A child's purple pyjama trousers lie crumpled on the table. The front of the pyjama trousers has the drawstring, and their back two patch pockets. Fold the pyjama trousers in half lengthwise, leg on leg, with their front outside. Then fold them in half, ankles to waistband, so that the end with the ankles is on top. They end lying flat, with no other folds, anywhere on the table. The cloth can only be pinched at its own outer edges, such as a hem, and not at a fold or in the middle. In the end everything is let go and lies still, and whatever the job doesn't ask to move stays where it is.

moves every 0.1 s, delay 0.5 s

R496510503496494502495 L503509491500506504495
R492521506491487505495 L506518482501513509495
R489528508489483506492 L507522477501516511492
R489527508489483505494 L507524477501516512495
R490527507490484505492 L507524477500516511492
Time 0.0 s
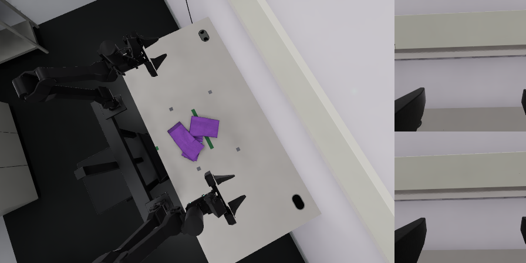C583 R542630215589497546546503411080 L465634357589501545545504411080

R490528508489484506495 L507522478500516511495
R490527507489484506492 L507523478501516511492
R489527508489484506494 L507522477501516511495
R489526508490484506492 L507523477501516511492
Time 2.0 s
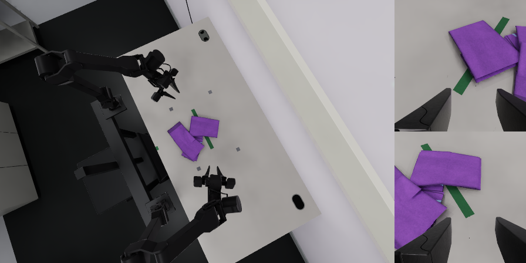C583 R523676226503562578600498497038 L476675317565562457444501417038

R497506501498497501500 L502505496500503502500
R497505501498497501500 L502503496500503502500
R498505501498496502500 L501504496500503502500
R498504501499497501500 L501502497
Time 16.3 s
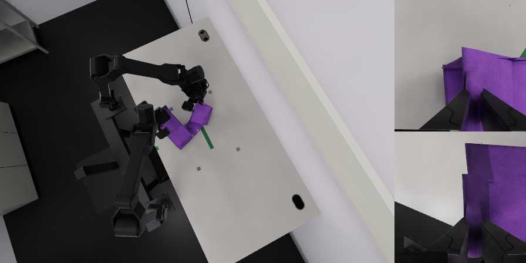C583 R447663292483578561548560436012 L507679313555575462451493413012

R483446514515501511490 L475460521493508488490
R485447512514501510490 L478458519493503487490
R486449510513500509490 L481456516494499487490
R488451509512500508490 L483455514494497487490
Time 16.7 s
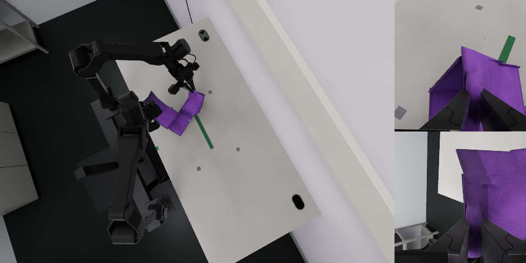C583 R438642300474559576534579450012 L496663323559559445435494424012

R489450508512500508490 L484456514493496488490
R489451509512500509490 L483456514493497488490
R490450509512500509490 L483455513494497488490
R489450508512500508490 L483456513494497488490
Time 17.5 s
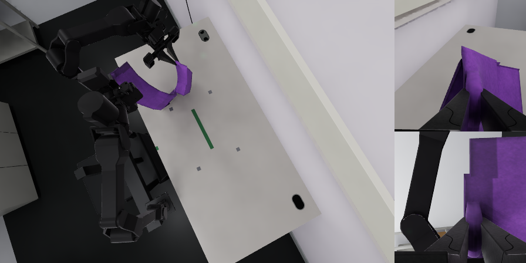C583 R427600310465519592509598483012 L480625338575522438436506424012

R499498499
hold
hold
hold
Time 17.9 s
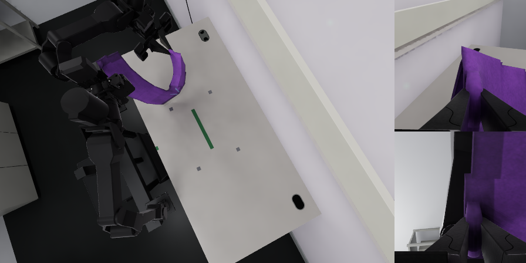C583 R426596311464514592506599487012 L478621340577518438437507423012

hold
hold
hold
hold
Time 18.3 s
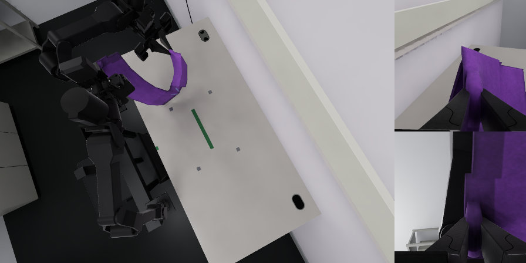C583 R426596311464514592506599487012 L478621340577518438437507423012

hold
hold
hold
hold
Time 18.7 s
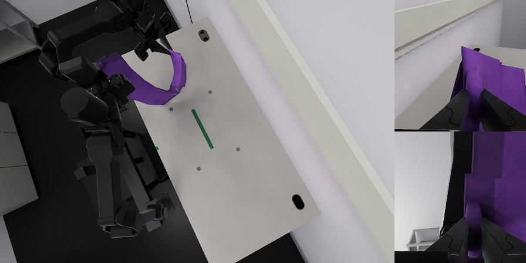C583 R426595311464513592506599488012 L478621340577517439437507423012

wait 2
R504500497 L503514498501502499490
R508499494 L507529497501504498490
R510499493499500499490 L508537496501504498490
R509499493 L508536497502504498490
R510501491 L508533494502504498490
R510503489499500499490 L509533493502504498490
R512510486496500497490 L511528488501504501490
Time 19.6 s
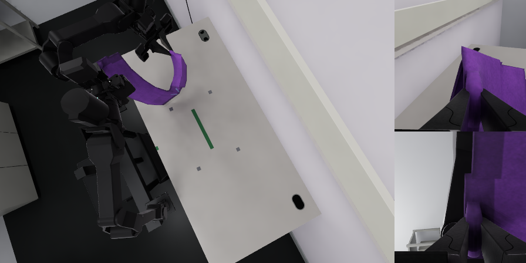C583 R428595310465514593505599488012 L480628339575517436435508425012

R515515483493500495490 L512524484501503503490
R515519480492500494490 L513520481501503503490
R516520478492500494490 L513521481500503504490
R517520478493500495490 L513521481500503505490
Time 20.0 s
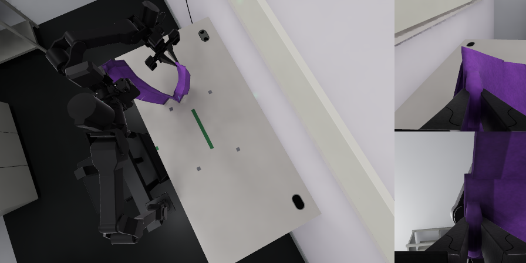C583 R431595307465515592506599486012 L483640337572517433431512428012

R515519478493499495490 L514521481500503504490
R515520478492500494490 L513520481500503504490
R516520477492500494490 L513520480501503504490
R515522478492500495490 L513520480501503504490
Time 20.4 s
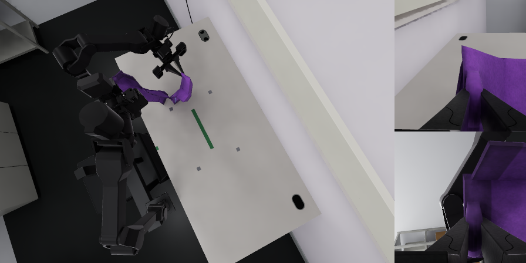C583 R437602299466526590513596477012 L488649330568520430427509432012

R516522479492500495490 L513520482501503504490
R515522479494500496490 L513521482501502503490
R515523478496500497490 L513520483502501503490
R515525479497500498490 L512522483503500503490
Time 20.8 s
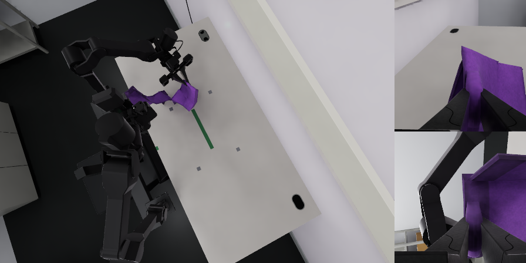C583 R444609289468538587521592467012 L493657322564525427424505435012

R515526479497500498490 L511521484503500503490
R515526479498500498490 L511522483503500502490
R515526479498500498490 L511521483503500502490
R515526479498500498490 L512521484504500503490
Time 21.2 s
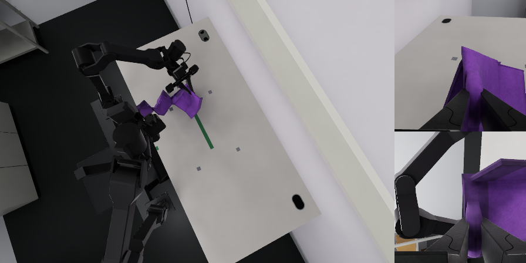C583 R450618281470547583525588460012 L498666315560530426422502437012

R515526479497500498490 L511521484504500503490
R515527479 L511521484504500502490
R515527479498499499490 L510520485503500502490
R509517487 L506511492
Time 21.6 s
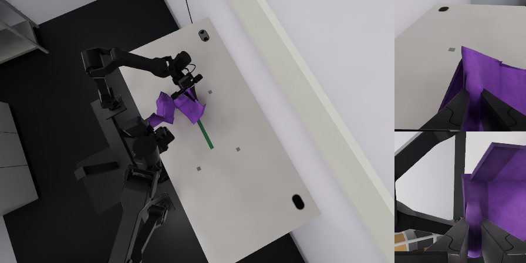C583 R457629271472551581528586457012 L503675307559536427422503438012

R508516487499500499490 L506510493502500502490
R511522483 L507513491503500503490
R511519486499500499490 L505511491503500502490
R510519487 L504510492503500502490
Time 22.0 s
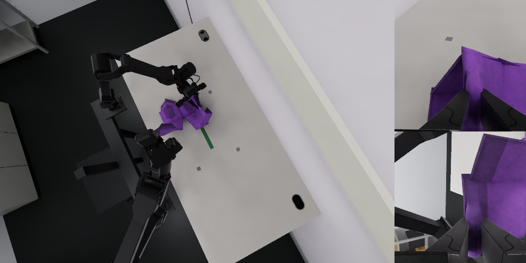C583 R463639263472553580530584454012 L507683301557542429421503438012

R512522483499500499490 L505512492504500502490
R511521485 L505510493503500502490
R511519485 L504510493503500503490
R512523482499500499490 L505512494504500503490
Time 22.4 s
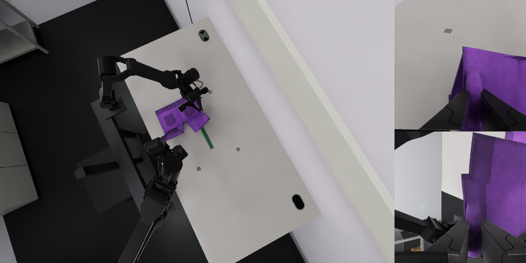C583 R466645258473554579530583453012 L509687298556546430421503439012

R511521485 L505510494504500502490
R510521485 L504511493503500502490
R513524482499500500490 L505511493504500503490
R511520485 L504508494503500502490
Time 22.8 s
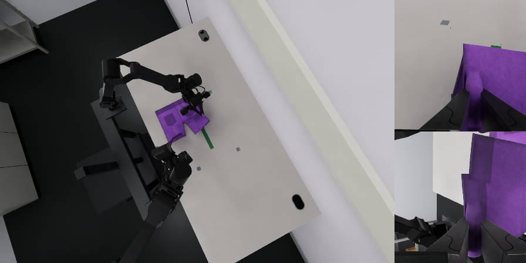C583 R470653252473555579530583453012 L511691296554550433421503439012

R511520485 L503509494503500503490
R513524482499500499490 L504511494503500503490
R511522484 L504509496503500502490
R510522484 L503509495503501503490
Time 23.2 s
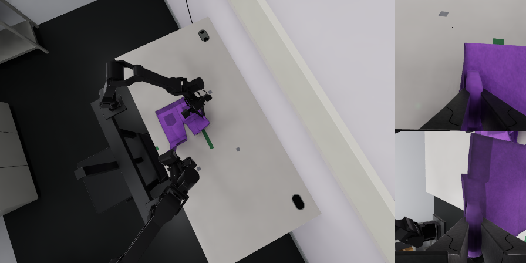C583 R475662245474556578531582452012 L513696293553555435421504439012

R513524482 L503510494504501505490
R512522483 L503508494503501505490
R512522483 L503508496503500505490
R513525481 L503509496504500505490
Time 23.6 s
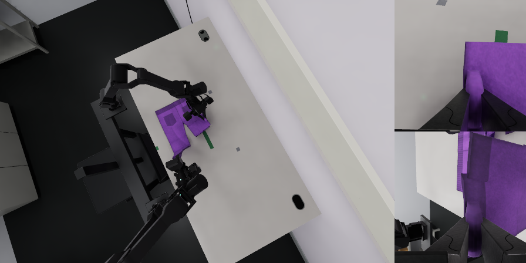C583 R480671238474558578533581451012 L514699290550560438420503439012

R512523482 L503508496503501505490
R512522483 L503508495503501505490
R514525481 L502509495503501505490
R512523482 L503507496503501504490
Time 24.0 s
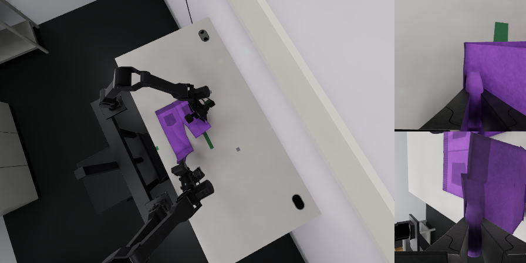C583 R484679232474557578532581451012 L516702288546565440420501441012

R511522483501499501490 L502508496503501504490
R511520484502500502490 L502507496502500503490
R511519485503500501490 L502507497502500502490
R506512491 L501504498
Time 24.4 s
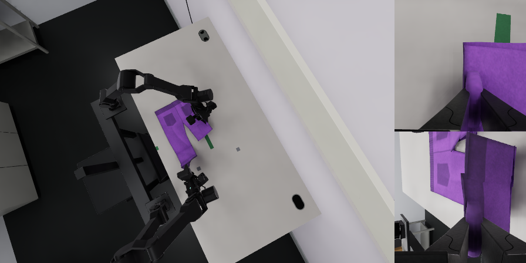C583 R490690223474557578532581451012 L517706287540572443419498441012

R506509493502500501490 L501503499
R506509493503500502490 L501503499
R505509493503500502490 L501504498
R504506494502500501490 L502503499
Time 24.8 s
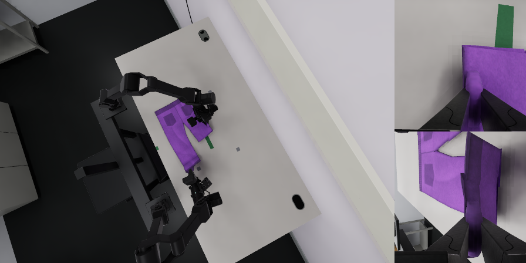C583 R494698217473555579531583454012 L518709285536575445419497442012

R504505495 L501503498
R503505496502500501490 L500502500
R503504497 L500502499
R502504497501500501490 L500503499
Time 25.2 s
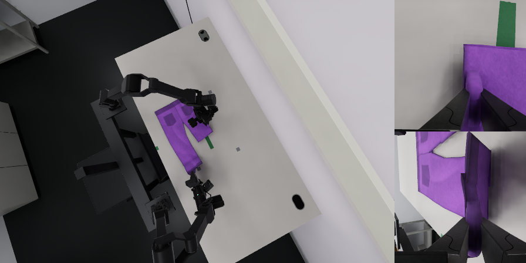C583 R496701215472552581530585456012 L518710285536575445418497442012

R503504497501500501490 L500503499
R501501498 L499500499
L500498500
hold
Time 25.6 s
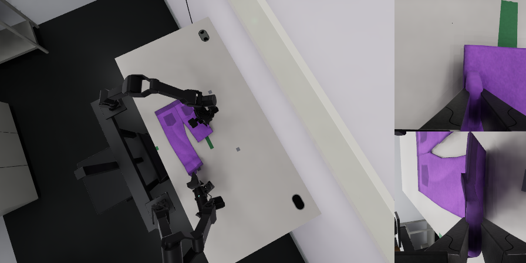C583 R497703213471550582529586458012 L519711284536575445418497442012

hold
hold
hold
hold
